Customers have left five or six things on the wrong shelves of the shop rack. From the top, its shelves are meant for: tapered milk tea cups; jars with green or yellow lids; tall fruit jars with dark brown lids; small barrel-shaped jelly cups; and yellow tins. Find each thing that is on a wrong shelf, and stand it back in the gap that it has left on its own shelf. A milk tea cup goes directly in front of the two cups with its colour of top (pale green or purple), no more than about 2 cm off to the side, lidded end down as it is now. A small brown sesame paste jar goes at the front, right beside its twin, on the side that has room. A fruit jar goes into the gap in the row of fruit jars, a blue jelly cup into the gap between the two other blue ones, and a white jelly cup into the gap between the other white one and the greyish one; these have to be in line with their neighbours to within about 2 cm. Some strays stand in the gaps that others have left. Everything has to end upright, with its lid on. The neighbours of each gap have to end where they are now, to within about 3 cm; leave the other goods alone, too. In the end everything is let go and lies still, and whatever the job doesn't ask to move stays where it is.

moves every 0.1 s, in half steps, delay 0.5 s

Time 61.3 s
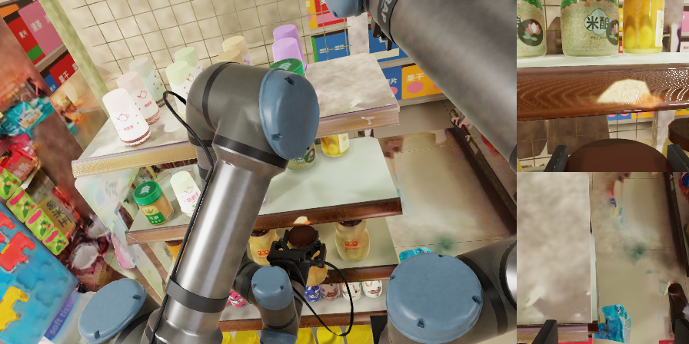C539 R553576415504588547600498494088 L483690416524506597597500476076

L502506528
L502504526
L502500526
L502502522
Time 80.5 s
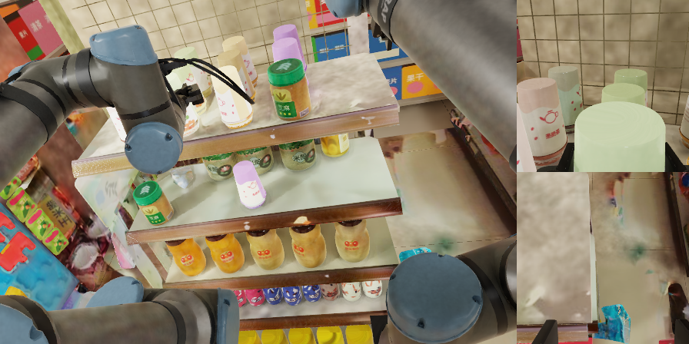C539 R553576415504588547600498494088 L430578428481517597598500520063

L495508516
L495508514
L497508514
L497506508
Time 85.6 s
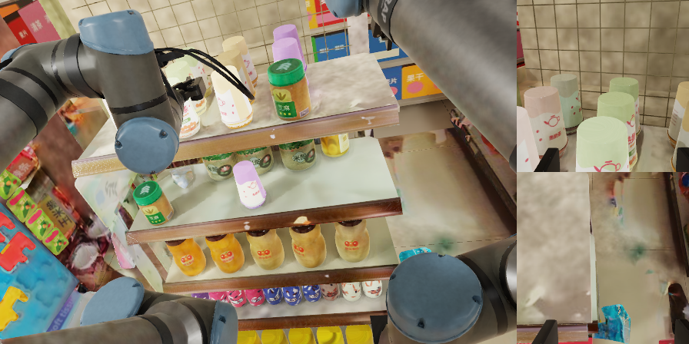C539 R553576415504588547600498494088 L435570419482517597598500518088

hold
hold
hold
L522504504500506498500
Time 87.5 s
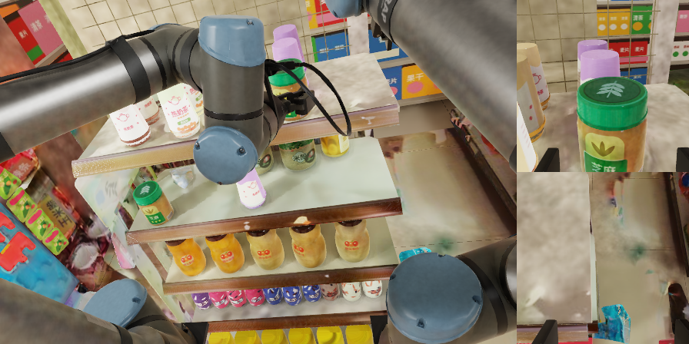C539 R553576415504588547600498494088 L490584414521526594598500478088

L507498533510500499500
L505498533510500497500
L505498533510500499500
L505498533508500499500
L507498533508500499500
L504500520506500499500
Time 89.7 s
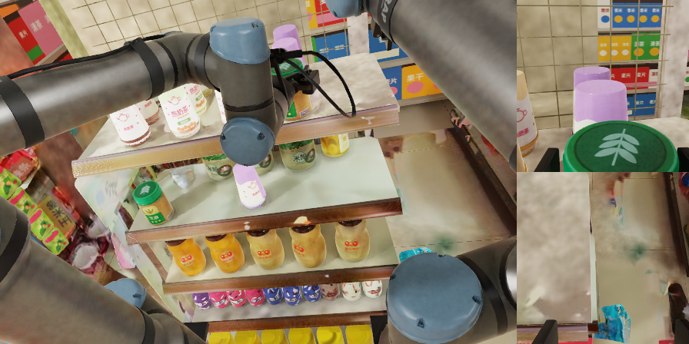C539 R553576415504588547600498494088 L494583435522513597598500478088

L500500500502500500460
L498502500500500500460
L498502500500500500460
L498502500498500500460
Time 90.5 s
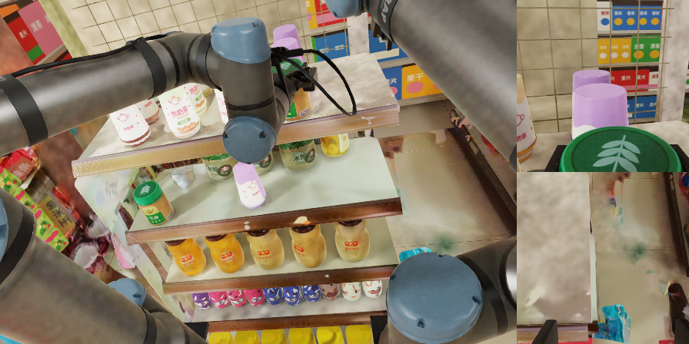C539 R553576415504588547600498494088 L494583436522512597598500478076

L500496500
L500492500
L500482500
L500474500
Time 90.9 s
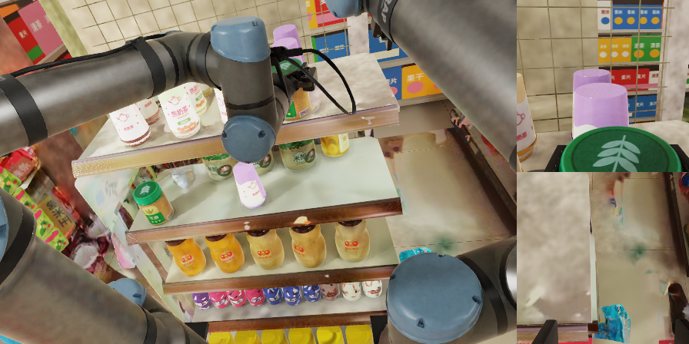C539 R553576415504588547600498494088 L494583436522512597598500478076

L500478500
L500490500
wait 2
L496488482502502498490
L483470434504506498490
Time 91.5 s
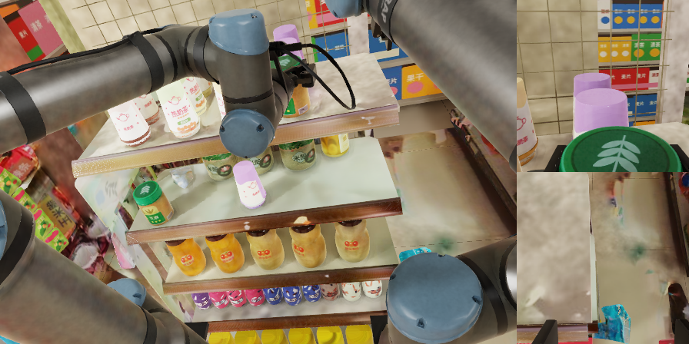C539 R553576415504588547600498494088 L494580436522513597598500478076

L464450375506510497490
L444442331508512497490
L428450325510510497490
L428466349508510497490
L448482399506506499490
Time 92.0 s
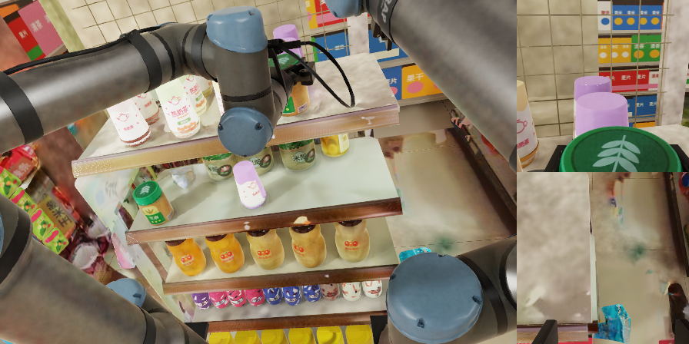C539 R553576415504588547600498494088 L493578433523512597597500477076

L474492454
L495498488
hold
hold
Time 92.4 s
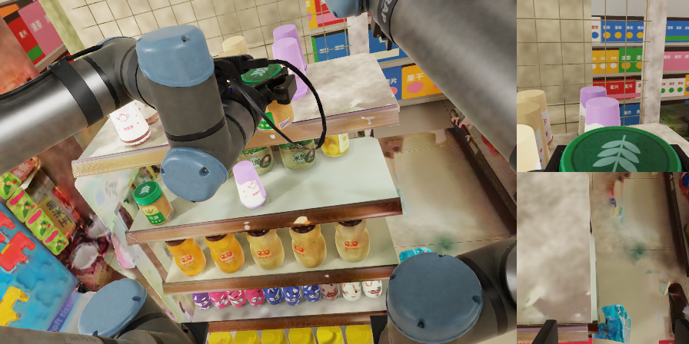C539 R553576415504588547600498494088 L484570406529507595596499471076

hold
hold
L489524507498498500490
L460584519492488501490
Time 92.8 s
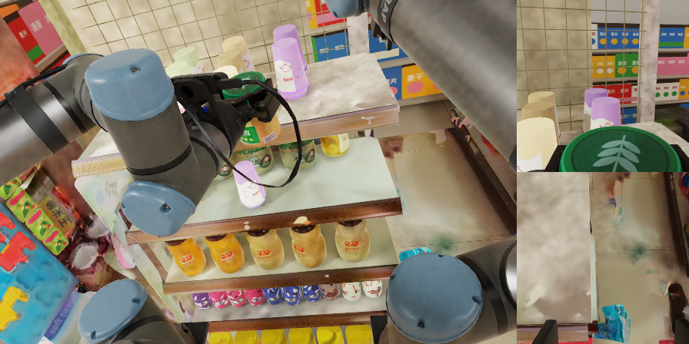C539 R553576415504588547600498494088 L479568397531505595595499469076

L419664527486476505490
L386718523483466507490
L367732507481464506490
L376704490484468505490
L411638484488478503490
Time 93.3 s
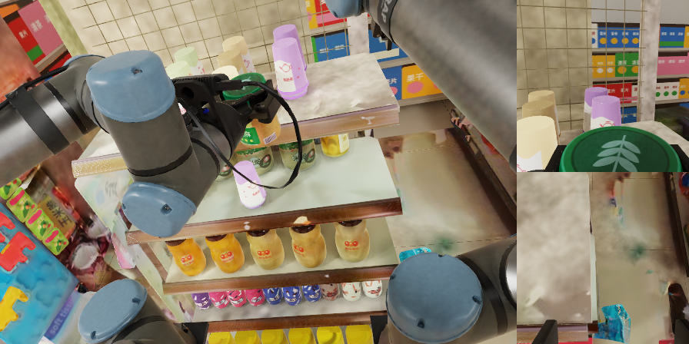C539 R553576415504588547600498494088 L478571398530505595595499470076

L459562491496490502490
L488514497
hold
hold
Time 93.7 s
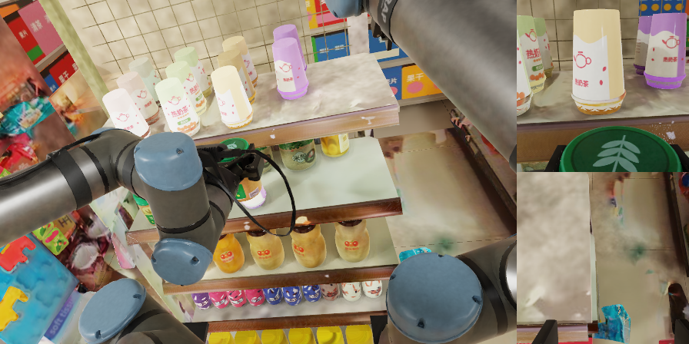C539 R553576415504588547600498494088 L458608401511516598599501489076

hold
hold
L493504511500496500490
L472518544500484498490
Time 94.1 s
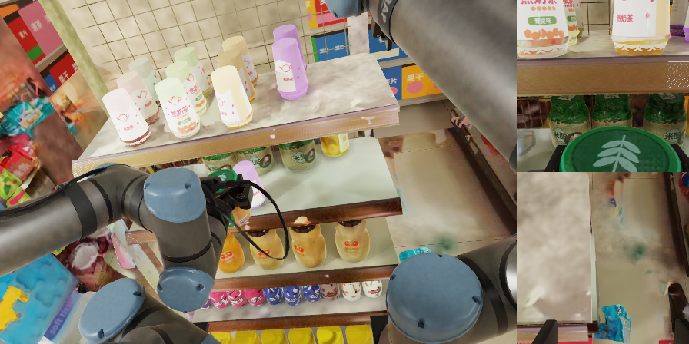C539 R553576415504588547600498494088 L450620399503520598600502496076

L441540585500468496490
L404562614501454494490
L369576621503446492490
L346584612503442492490
L340580587503446492490
L361568559502456494490
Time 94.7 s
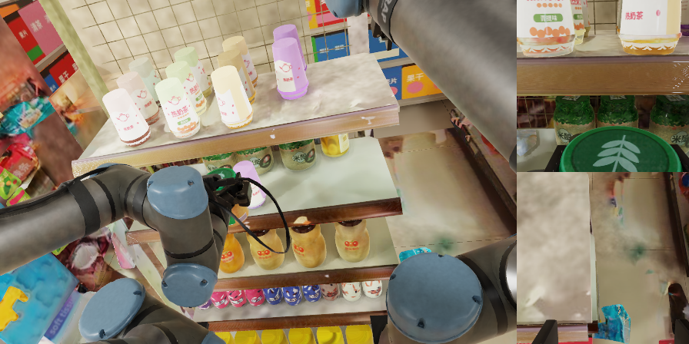C539 R553576415504588547600498494088 L447622404498520598600501502076

L403546532502472496490
L457524512500488498490
L490506503
hold
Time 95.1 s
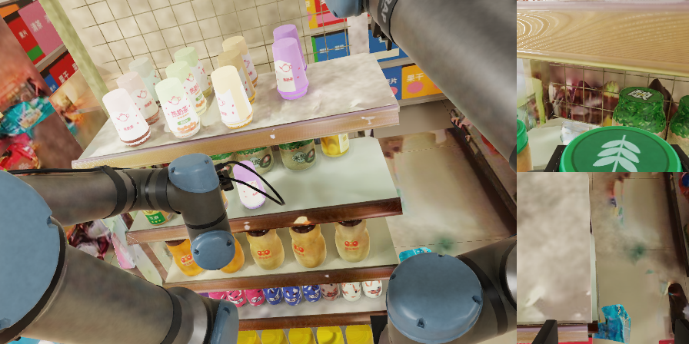C539 R553576415504588547600498494088 L420637426463519591592495538076

hold
hold
L497508510502498504490
L495516516503496510490
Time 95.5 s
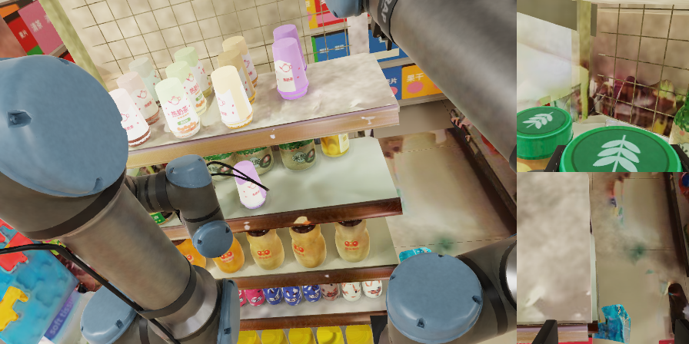C539 R553576415504588547600498494088 L408643430453519586587494549076

L493522517503496512490
L495516512501496508490
L495514512501498506490
L493512513502496504490
L493512515501498506490
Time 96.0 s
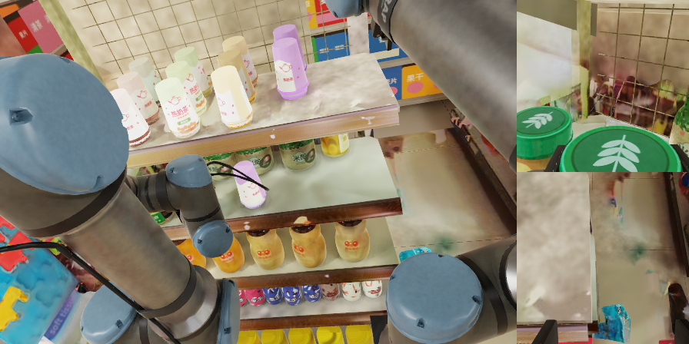C539 R553576415504588547600498494088 L408643431452518586587494550076

L495510510
L495506510
L493506509500498500490
L493504511
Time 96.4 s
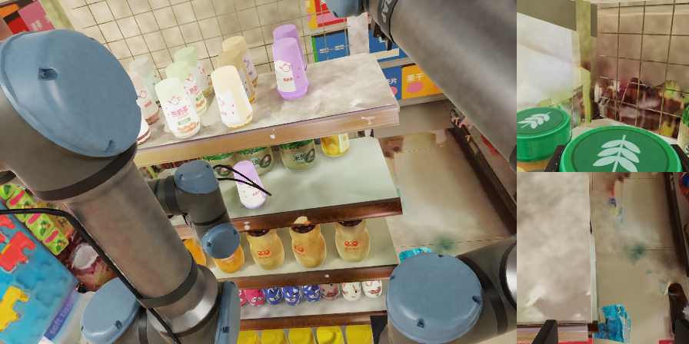C539 R553576415504588547600498494088 L407646433449514585586498551076

L493504511
L495504508
L495504508
L497504508
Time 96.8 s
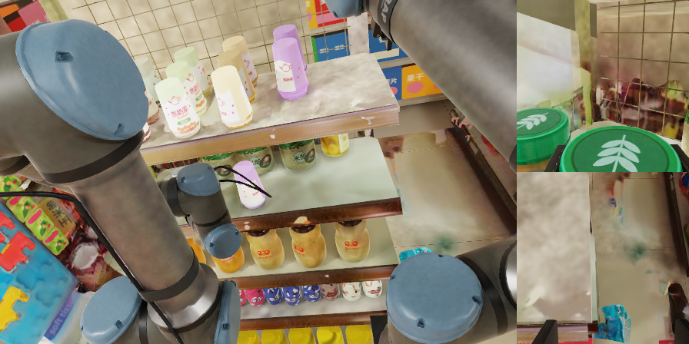C539 R553576415504588547600498494088 L406647436448512585585500552076

L495504508
L495506508
L498504504
L498504502
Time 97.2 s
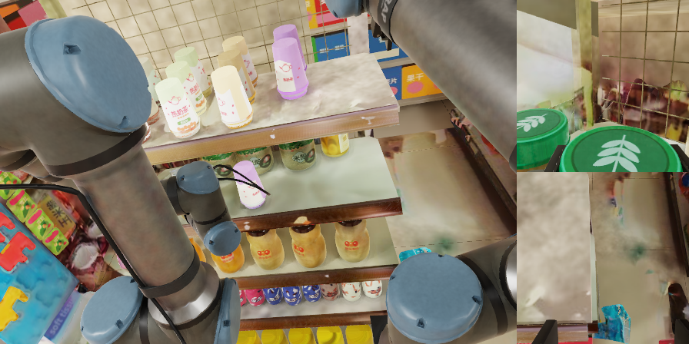C539 R553576415504588547600498494088 L405648437448512584585500553076

L500504502
L498506504
L500508502
L498506504
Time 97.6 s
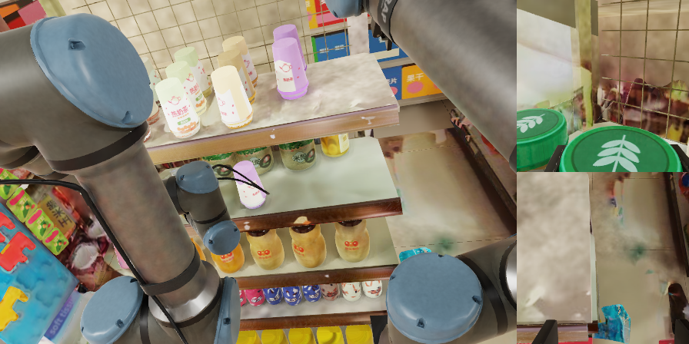C539 R553576415504588547600498494088 L404648438447512584585500553076

L500506502
L498504502
L500504500
L500504500
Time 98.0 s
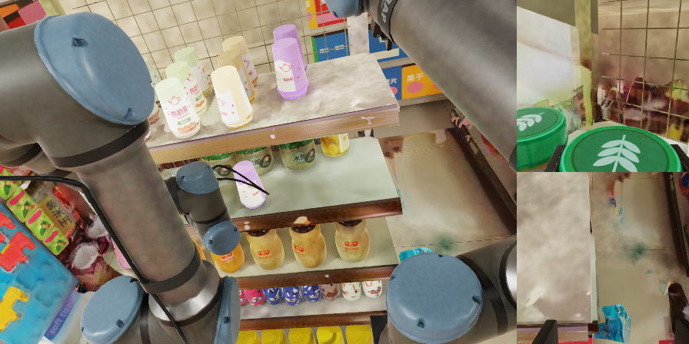C539 R553576415504588547600498494088 L404649439447512584585500553076

L500506500
L500508500
L500508500
L500506500
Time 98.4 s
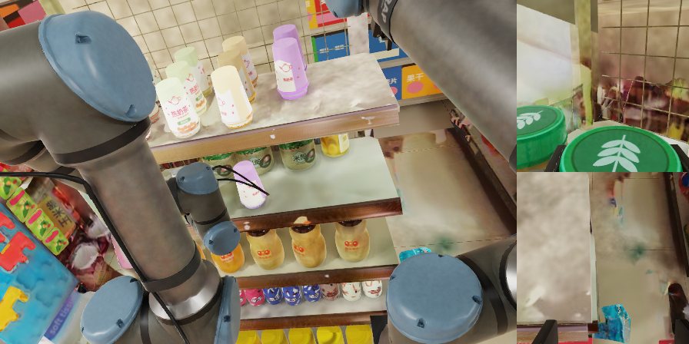C539 R553576415504588547600498494088 L403650439447512584585499553076

L500504500
L500504500500500502514
L500504500500500502512
L500502498500500500512
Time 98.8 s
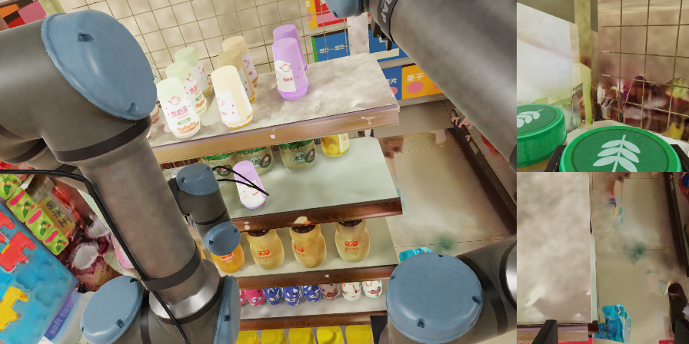C539 R553576415504588547600498494088 L403651440447512584585499553076

L500502498498500500507
hold
hold
hold
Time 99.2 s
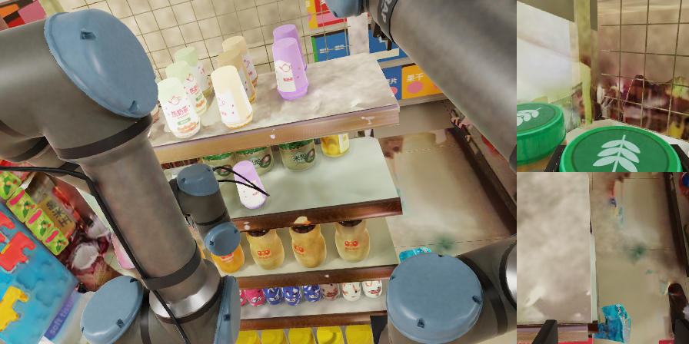C539 R553576415504588547600498494088 L403651440447512584585500553078

hold
hold
hold
hold
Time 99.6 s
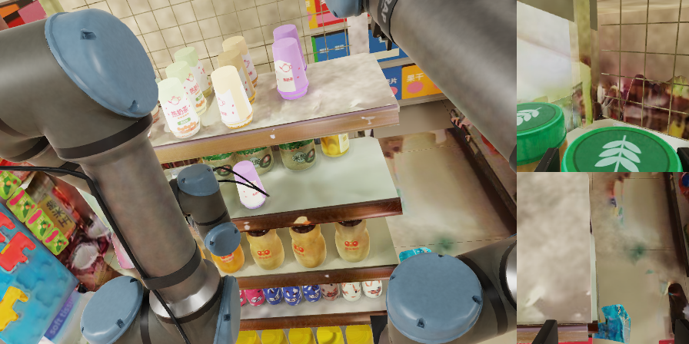C539 R553576415504588547600498494088 L403651440447512584585500553087

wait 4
L507490487500502500500
L516480473498506498500
L528464452496510496500
L533454443492514495500
L535454443492514495500
L530460450492512495500
L527472466494510496500
L522476474496508498500
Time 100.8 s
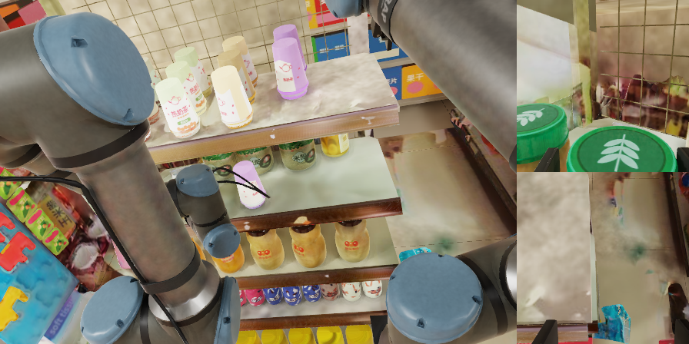C539 R553576415504588547600498494088 L405649437449513585586500551087

L522482480496506498500
L522482482498506498500
L524480482498504498500
L523480484498506500500
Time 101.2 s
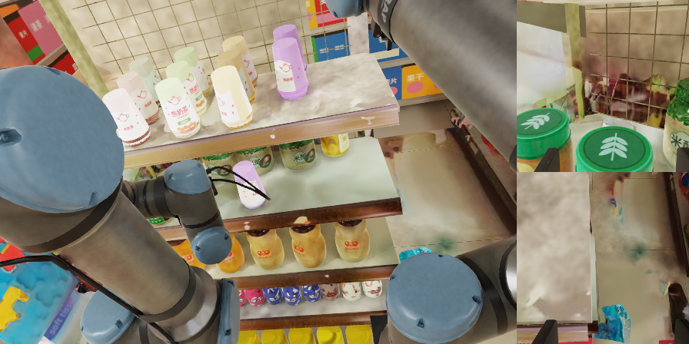C539 R553576415504588547600498494088 L411641426457520588590500544087

L524482482496506500500
L521482484498506498500
L517486489
L510492495
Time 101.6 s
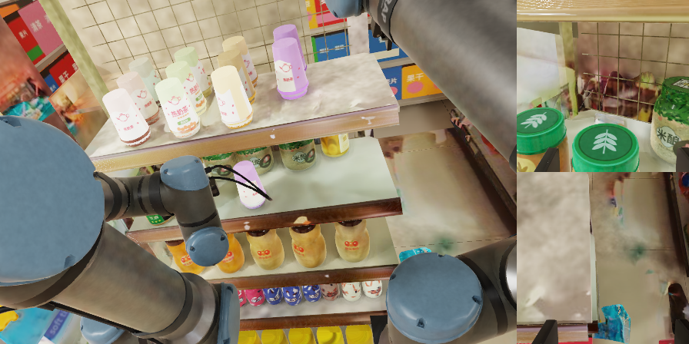C539 R553576415504588547600498494088 L415638423460522589591500541087

L504496498
L504496498
L504496498500502500500
L504496496
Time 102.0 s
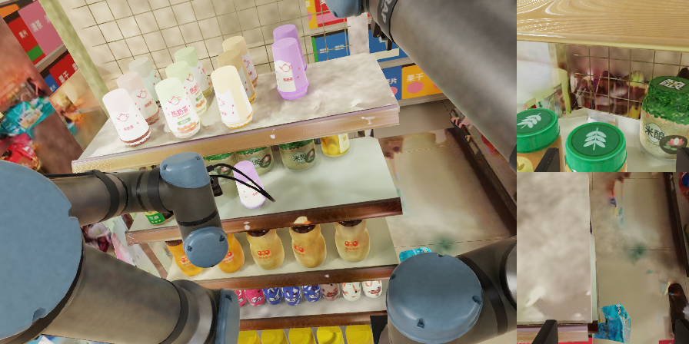C539 R553576415504588547600498494088 L419636420464524590593500537087

L504496496
L502498496
hold
hold
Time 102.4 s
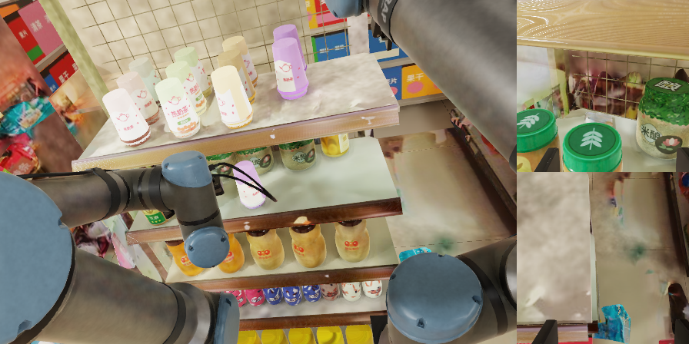C539 R553576415504588547600498494088 L420635419464524590593500537087

hold
hold
L514506505500504500500
L549526512500516500500
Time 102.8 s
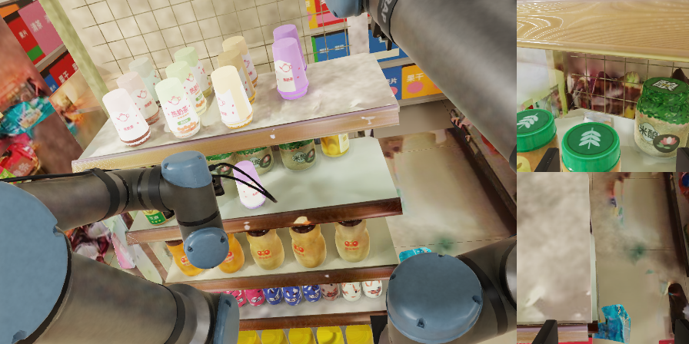C539 R553576415504588547600498494088 L421634419465524591593500536087

L595552516502532500500
L632574509502546500500
L641578494504548502500
L626568482504544502500
L586548481502530502500
L539524489500514500500
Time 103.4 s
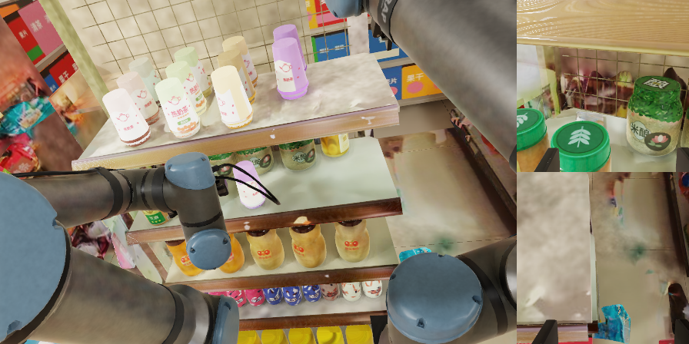C539 R553576415504588547600498494088 L426636420470523592595500531087

L510508497
hold
hold
hold
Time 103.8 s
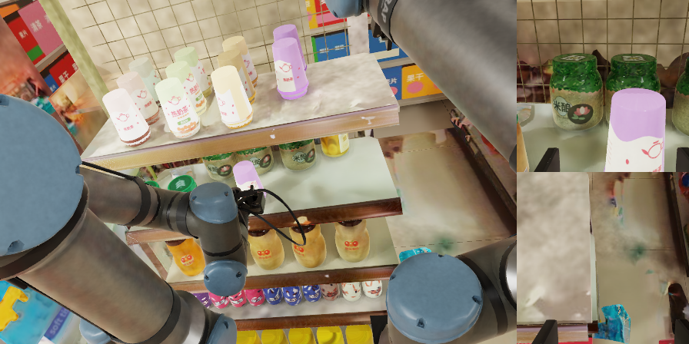C539 R553576415504588547600498494088 L449649420496521598600500504087

L501502512
L500502522
L501504532502498500500
L501504532
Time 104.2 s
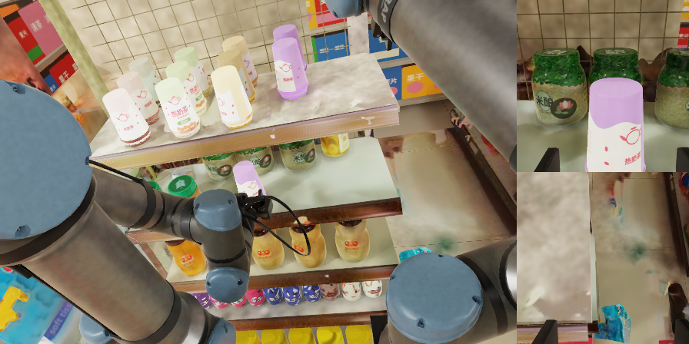C539 R553576415504588547600498494088 L452651419500521598600500500087

L501506532504498500500
L501506532
L501508532504498500500
L503508534
L501506532502496500500
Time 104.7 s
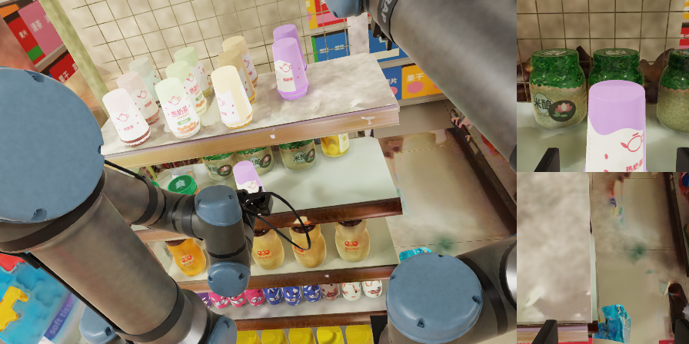C539 R553576415504588547600498494088 L452651423499520598600500501087

L500504522
L498502518
L498502518
L500500524
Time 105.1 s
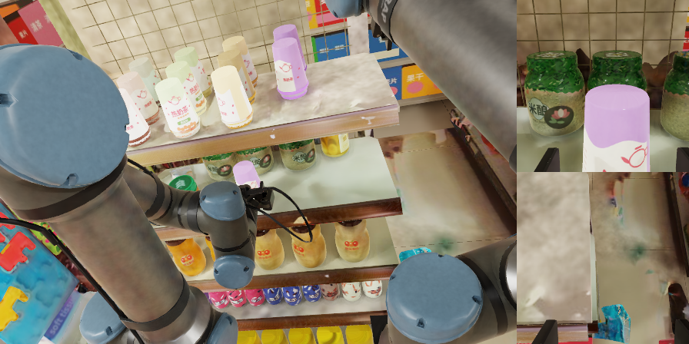C539 R553576415504588547600498494088 L452653429498518598600500502087

L500500522
L500500520
L500502518
L501502516
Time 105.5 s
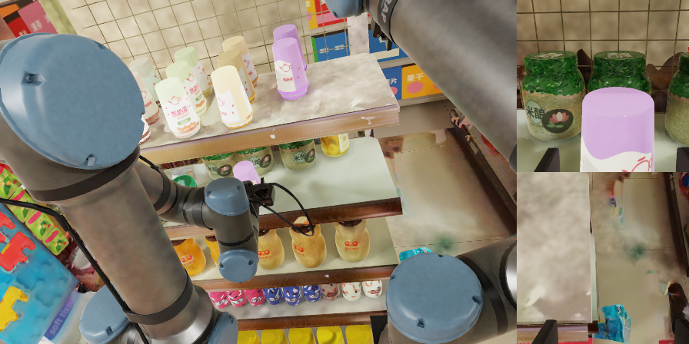C539 R553576415504588547600498494088 L452653432497518598600500503087

L499500514
L499500512
L499500510
L501502508
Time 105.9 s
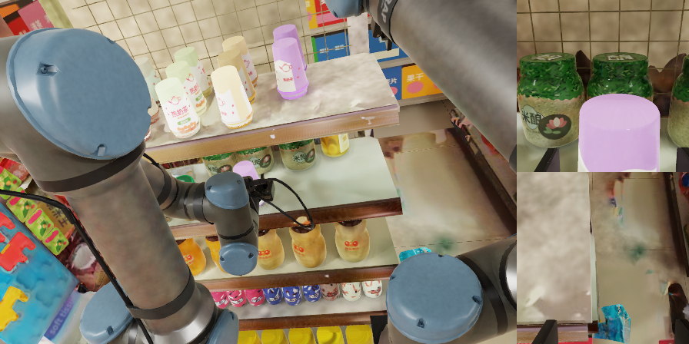C539 R553576415504588547600498494088 L452653437497518598600500503087

L499500508
L499500508
L500500504502500500460
L500500502502500500460
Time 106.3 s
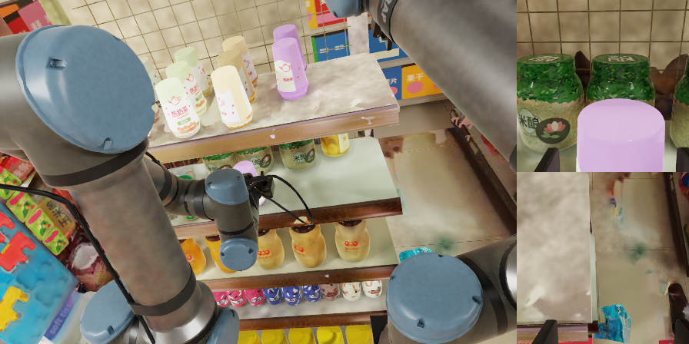C539 R553576415504588547600498494088 L452653439497518598600500503087

L500500500500500500460
L500500500498500500460
L500500498498500500460
L500500498500500500460
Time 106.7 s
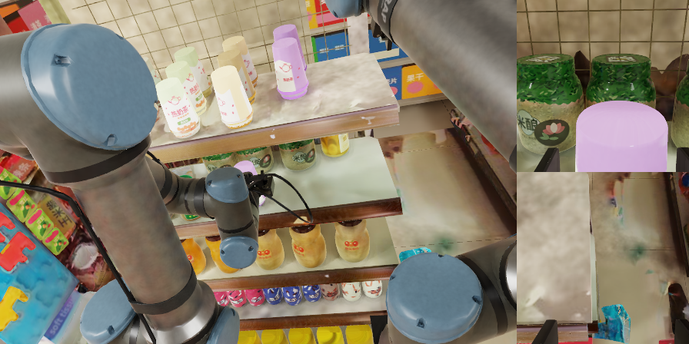C539 R553576415504588547600498494088 L452653440497518598600500503087

L500500498500500500460
hold
hold
hold
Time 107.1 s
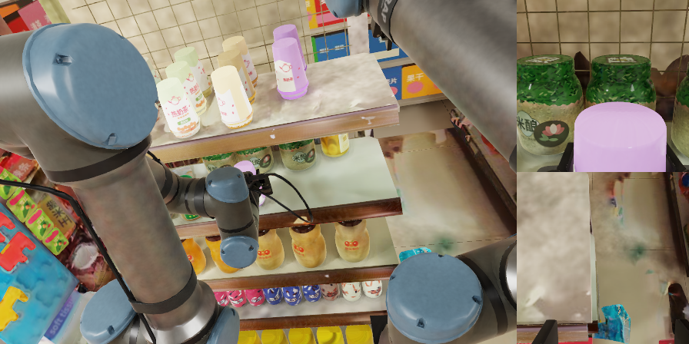C539 R553576415504588547600498494088 L452653440497518598600500504062

hold
L500496500
L500490500
L500482500
